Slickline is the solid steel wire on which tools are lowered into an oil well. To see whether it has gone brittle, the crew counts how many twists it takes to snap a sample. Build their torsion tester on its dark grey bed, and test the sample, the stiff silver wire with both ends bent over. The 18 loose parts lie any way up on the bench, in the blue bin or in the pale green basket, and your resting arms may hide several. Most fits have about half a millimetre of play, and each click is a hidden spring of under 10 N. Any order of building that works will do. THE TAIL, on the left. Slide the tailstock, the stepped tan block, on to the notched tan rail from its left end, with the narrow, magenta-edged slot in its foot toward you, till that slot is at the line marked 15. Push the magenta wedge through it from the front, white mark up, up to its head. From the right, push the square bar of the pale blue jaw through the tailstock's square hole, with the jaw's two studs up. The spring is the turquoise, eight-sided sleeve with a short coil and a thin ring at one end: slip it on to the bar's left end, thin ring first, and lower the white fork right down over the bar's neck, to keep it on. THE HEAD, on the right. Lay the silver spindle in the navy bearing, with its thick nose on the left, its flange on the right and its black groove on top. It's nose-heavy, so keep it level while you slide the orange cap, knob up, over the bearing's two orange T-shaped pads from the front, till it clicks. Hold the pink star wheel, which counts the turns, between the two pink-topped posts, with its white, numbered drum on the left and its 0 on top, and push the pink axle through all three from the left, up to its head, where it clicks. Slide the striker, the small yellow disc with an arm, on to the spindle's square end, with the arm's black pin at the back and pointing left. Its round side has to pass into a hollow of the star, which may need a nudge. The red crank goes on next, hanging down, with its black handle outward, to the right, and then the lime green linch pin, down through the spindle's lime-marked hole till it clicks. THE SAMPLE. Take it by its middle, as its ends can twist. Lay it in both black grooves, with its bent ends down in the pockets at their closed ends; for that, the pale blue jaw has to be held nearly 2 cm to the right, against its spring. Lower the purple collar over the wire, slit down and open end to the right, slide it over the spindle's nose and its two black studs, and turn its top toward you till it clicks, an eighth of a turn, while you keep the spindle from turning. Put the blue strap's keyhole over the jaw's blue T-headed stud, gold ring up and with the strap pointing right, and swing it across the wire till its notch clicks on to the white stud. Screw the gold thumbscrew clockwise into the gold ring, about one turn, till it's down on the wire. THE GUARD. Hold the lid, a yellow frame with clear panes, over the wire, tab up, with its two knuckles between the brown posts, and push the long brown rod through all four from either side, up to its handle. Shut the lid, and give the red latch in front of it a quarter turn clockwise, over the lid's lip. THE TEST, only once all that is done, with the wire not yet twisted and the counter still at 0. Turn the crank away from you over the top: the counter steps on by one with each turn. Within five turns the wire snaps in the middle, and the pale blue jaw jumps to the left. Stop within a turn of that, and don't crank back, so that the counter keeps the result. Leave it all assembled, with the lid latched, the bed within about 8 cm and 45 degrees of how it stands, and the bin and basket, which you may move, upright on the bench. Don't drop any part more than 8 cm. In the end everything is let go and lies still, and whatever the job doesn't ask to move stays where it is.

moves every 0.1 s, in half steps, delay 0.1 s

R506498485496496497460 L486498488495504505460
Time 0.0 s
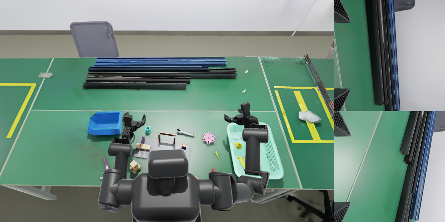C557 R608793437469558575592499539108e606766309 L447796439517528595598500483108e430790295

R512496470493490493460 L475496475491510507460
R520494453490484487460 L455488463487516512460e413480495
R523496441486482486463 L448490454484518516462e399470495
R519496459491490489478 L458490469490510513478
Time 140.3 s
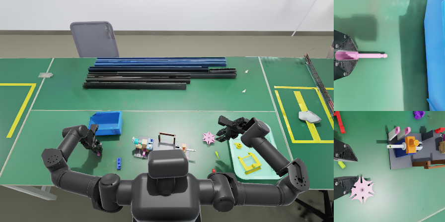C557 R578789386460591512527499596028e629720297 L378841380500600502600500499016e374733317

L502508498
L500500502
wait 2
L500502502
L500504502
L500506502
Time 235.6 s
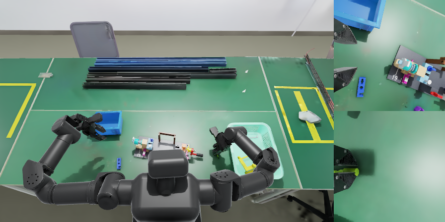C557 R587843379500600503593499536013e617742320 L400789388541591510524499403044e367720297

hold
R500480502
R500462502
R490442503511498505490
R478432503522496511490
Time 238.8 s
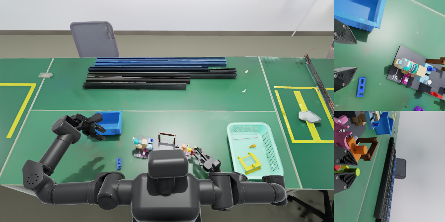C557 R544807375442511580581500559013e624742295 L400789388541591510524499403044e367720297

R502508502
R500508500
R500508500
R500508500
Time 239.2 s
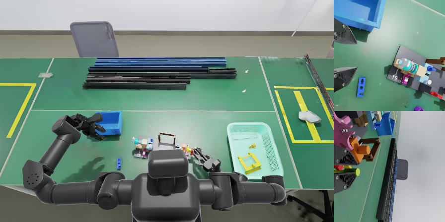C557 R544809375441512580581500559013e624743295 L400789388541591510524499403044e367720297

R500508500
R500508500
R500508500
R502512498500502498490
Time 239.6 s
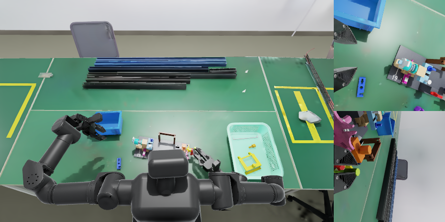C557 R544810375441512580581500559013e624744295 L400789388541591510524499403044e367720297

R502516498
R502516498
R502514498
R502510498
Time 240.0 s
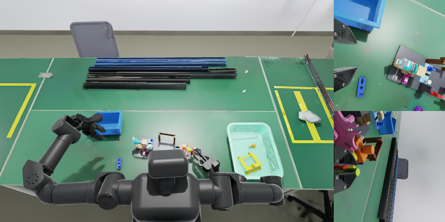C557 R544812375442512580581500559013e623746295 L400789388541591510524499403044e367720297

R502508498498500498490
R502508498
R502510500
R502508500
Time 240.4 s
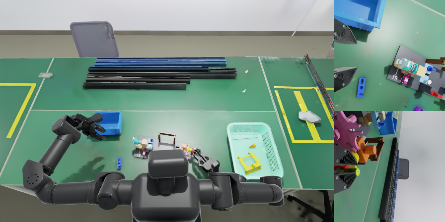C557 R544813375442513580581500559013e623746295 L400789388541591510524499403044e367720297

R502506500
R504506499
R502506498
R502506500
R502506500
R502504500
R502504498
R502502500
R500500500
R500500500500500500520
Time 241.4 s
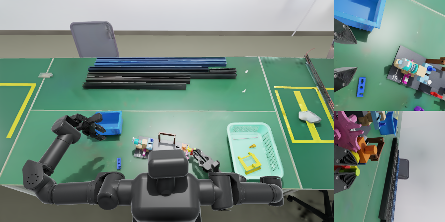C557 R544813375442513580581500559013e623746295 L400789388541591510524499403044e367720297

R500500500500500500520
R500500500500500500517
R498496500502500502507
R498494500
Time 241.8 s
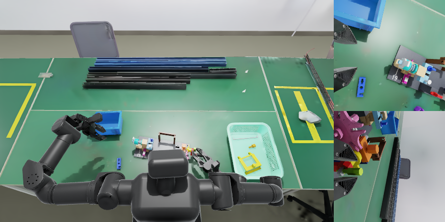C557 R545814375442514580581499558031e623746295 L400789388541591510524499403044e367720297

R496496501
R498496502
R498496502
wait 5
R512498484
R522494469
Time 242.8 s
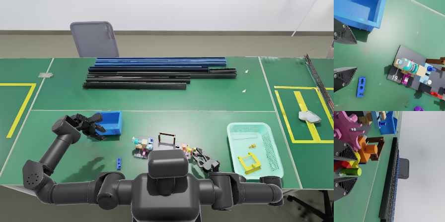C557 R544813375442512581581500558031e623745295 L400789388541591510524499403044e367720297

R547494460495496491500
R563488458492494485500
R590472493484486468492
R604462523476478451492
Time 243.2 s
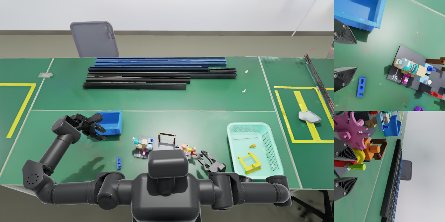C557 R554811368440520577578496562031e626734293 L400789388541591510524499403044e367720297

R616448554478476442493
R609452561480474442500
R609466563480474442500
R611476566480474442500
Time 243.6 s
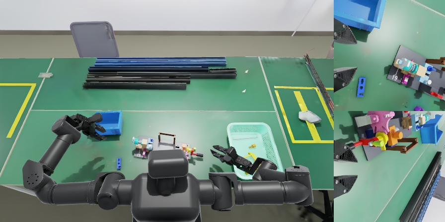C557 R576805376442557558560482578024e629704291 L400789388541591510524499403044e367720297

R609482567481474444500
R610484571481474444500
R608486571481474444500e503524536
R604488569481474444500e508554543
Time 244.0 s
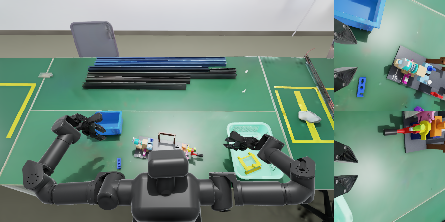C557 R598804386463586535533477591024e628700293 L400789388541591510524499403044e367720297

R590506557482480452500
R573516551485484462500
R562536542488486469500
R554546541490488473500
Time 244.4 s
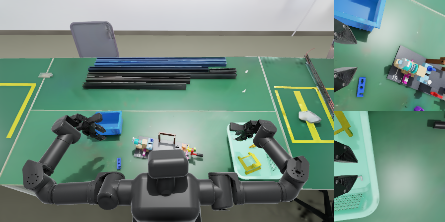C557 R618806396492598518510483598024e628718300 L400789388541591510524499403044e367720297

R554558541488486471500
R556564543486486470500
R549564538489488473500
R541554533491490477500
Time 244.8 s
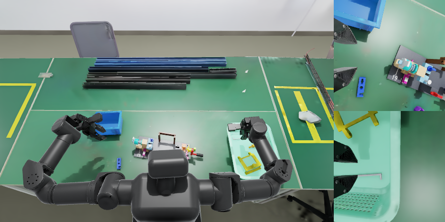C557 R630819403513599508496492600024e622740310 L400789388541591510524499403044e367720297

R535544522492492483500
R524538515493494489500
R520530512497498492500
R513528508497498494500
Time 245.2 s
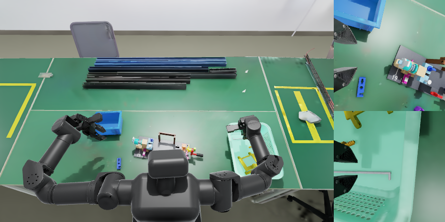C557 R637828407524597504490498599024e616746318 L400789388541591510524499403044e367720297

R508516503
R502506502
hold
hold
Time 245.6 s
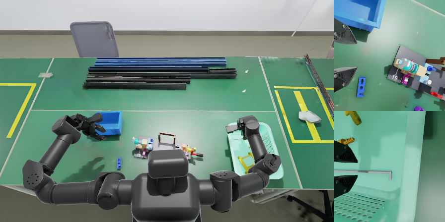C557 R638831407526596503489500599024e614747321 L400789388541591510524499403044e367720297

hold
R508516503
R513528504
R508524503
R506518501500502500491
R506518501502502500491
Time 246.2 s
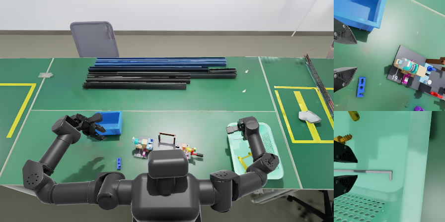C557 R640835408526596503489499599023e613748322 L400789388541591510524499403044e367720297

R506520499500500500493
R504514498
R502510500
R504510501
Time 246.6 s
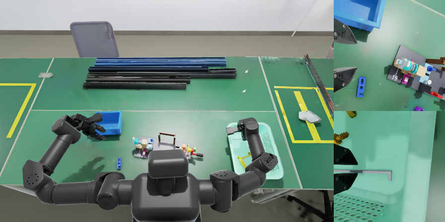C557 R640838408526596504489499599016e612749323 L400789388541591510524499403044e367720297

R504514499
R504514499
R504512499
R502506500
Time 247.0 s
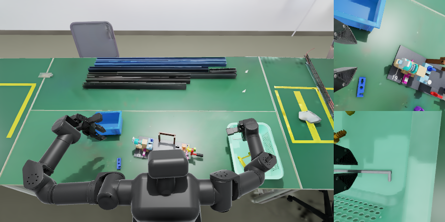C557 R641841408526596504489499599016e611750324 L400789388541591510524499403044e367720297

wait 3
R500502500
hold
R500504500
R502506500
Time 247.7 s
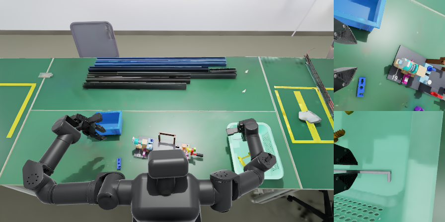C557 R641842408526596504489499599016e610750325 L400789388541591510524499403044e367720297

R500506500
R500506500
R500506498
R498506498
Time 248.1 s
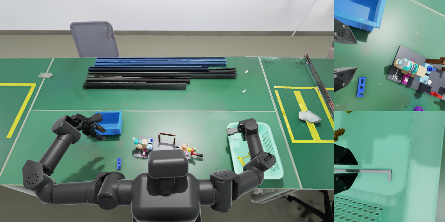C557 R642842409526596504489499599015e610750325 L400789388541591510524499403044e367720297

R500500500
hold
hold
hold
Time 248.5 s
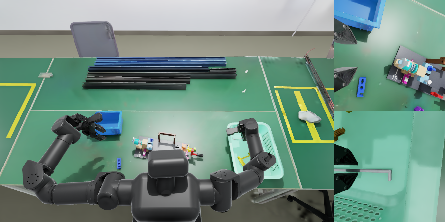C557 R642842409526596504489499599015e610750326 L400789388541591510524499403044e367720297

R500500500500500500484
R500500500500500500484
R500502500500500500491
R500502498500500500495
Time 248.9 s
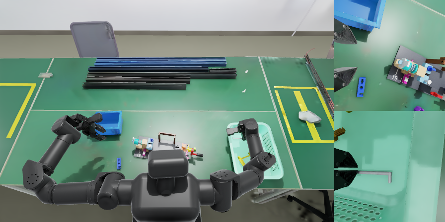C557 R642842409526596504489499599005e610750326 L400789388541591510524499403044e367720297

R500500498500500500495
R500500500500500500495
hold
R500500498
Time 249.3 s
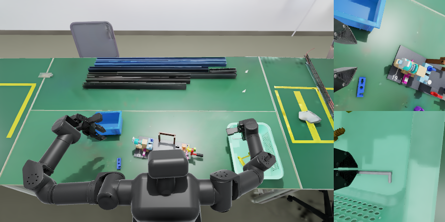C557 R642842409526596504489499599005e610750325 L400789388541591510524499403044e367720297

R500500500
hold
hold
hold
hold
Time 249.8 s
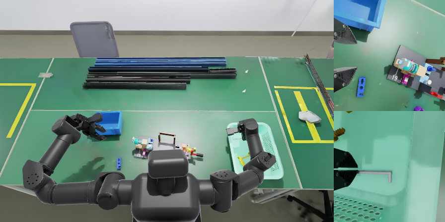C557 R642842409526596504489499599005e610750325 L400789388541591510524499403045e367720297

R500482500 L506500499502506502475
R500462500 L512498500506512501475
R502430502 L520498499510522501481
R502414502 L524498499512526502493
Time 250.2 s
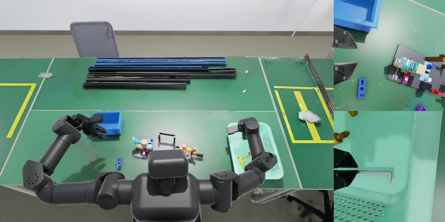C557 R641837408526596503489500599005e612748324 L402788389541591510518503402024e367720297

R488400502504494498495 L526498499512530502500
R474396501505486495495 L528498500512534502500
R449404496507474491495 L529498502514536502500
R433414493506466487495 L530498500516538502500
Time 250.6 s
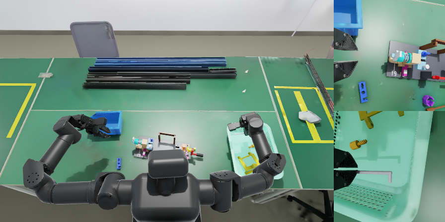C557 R637818408528596507483498598005e619741318 L407787389542590510495513401021e367719298

R407424486506454485495 L534498500521544503500
R395424485508448483495 L538498501523548503500
R387424484510446483495 L540496501523550503500
R385424485510444483495 L540498501523552505500
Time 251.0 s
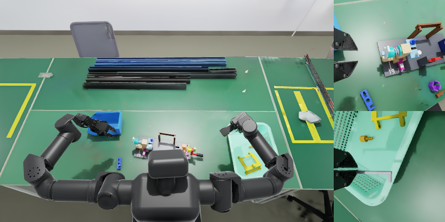C557 R619802406533592522452497588005e624733310 L415786389544589510463528411021e367715302

R379440483510440481495 L542496501525556505500
R371452484511438478495 L546496500527558505500
R363474483511436478495 L547496502527560505500
R361486484512436480495 L549494502529562504500e525456557
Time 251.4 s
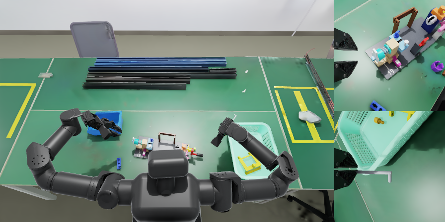C557 R594791403533584543420501560005e626729307 L425785390545589510431541441021e370707311

R359496482510434481495 L549494504529560504500
R357496482512434480495 L551492502529560504500
R357496482512436480495 L553492503531560504500
R357496482512434480495 L553492503531562504500
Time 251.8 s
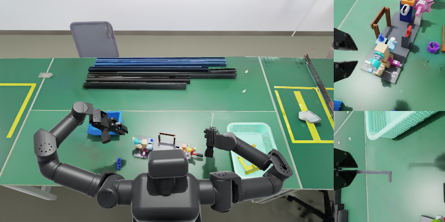C557 R567790400521576561402513518005e623735312 L435783391546588509413547486021e375700321

R359494484512436482495 L557490503531562502500
R361494484512436482495 L557490503531560502500
R365494485510438483495 L555490501529556502500
R373494486510442483495e442538564 L552490499528556500500
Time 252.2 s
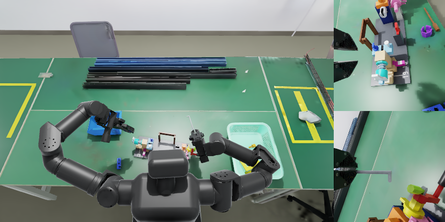C557 R539791396500570572407527475005e615744322 L445782392548587508416542535021e379698328

R386492490510448485495e441532560 L546492500526550501500
R396494491508454487495 L542492501524544501500
R417494495509464489495 L538494499520538501500
R433494495507470491495 L534494498518534500500
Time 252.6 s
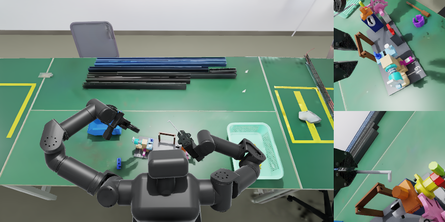C557 R517791393482566573425539446005e604750333 L454780393550586508434532568021e380697330

R449494494505476493495 L530496498516530500500
R459494497505480493495 L528496500516530500500
R472496500503486496495 L534496500520536501500
R480496501502492498495 L540494499524542501500
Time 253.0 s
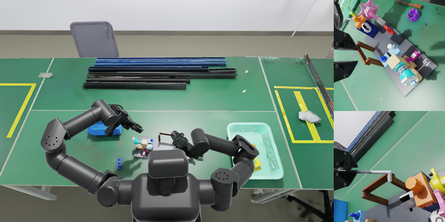C557 R508790392474565571437544436005e599751338 L459779393551586507452521585021e381697331

R492496501 L548492498528550500500
R496496501 L550494500531556502500e511486511
L548496498529552502500e514486512
Re506486503 L542496499526546501500
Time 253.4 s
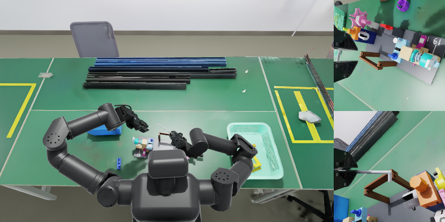C557 R506790392473565571439545435005e597750340 L469778394553585507485501599021e383696333

Re506486503 L536494499524540501500
R502498504 L532498498520536501500
L532498498518534500500
L530498498518534500500
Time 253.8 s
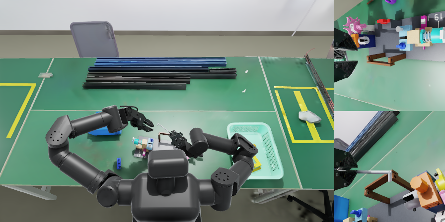C557 R506790392473565571439545435005e598749340 L476776395554584506514484598021e385695335

L526498501518530500500
L524500501516526500500
L522500501514524500500
L520498501514524502500
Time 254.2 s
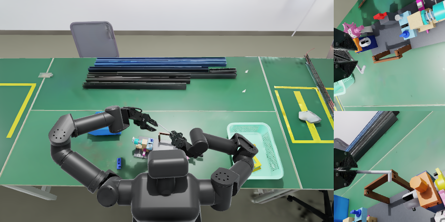C557 R506790392473565571439545435005e598749340 L482776395555583506534471589021e386695337

L522498501514524502500
L524498501516526500500
L525500503516526500500
L525500503516526500500e518492516
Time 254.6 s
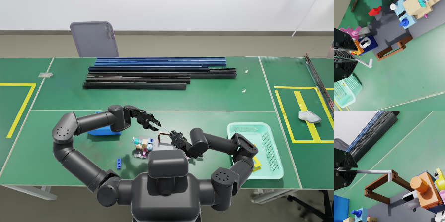C557 R506790392473565571439545435005e598749340 L486775395555583505550462578021e389695340

L527504503514522500500e520492518
L523510503512518500500
L520516501506512499500
L520522501502506500500
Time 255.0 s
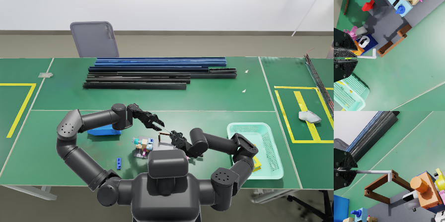C557 R506790392473565571439545435005e598749340 L492776396556583505561455566021e392694343

L512514502
L504506499
hold
hold
